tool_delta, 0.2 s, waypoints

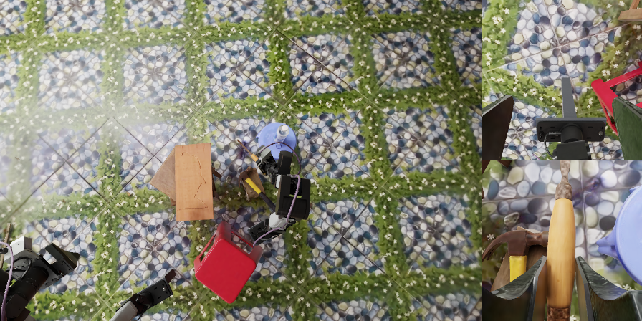R 97 1159 189, -57 63 52, 71 7 70, 24. L -568 797 -192, -21 89 41, 87 -2 49, 87. Camera 1483, 0 99 17, 100 0 0

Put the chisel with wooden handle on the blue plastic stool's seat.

R489547517479505507476 L500500500
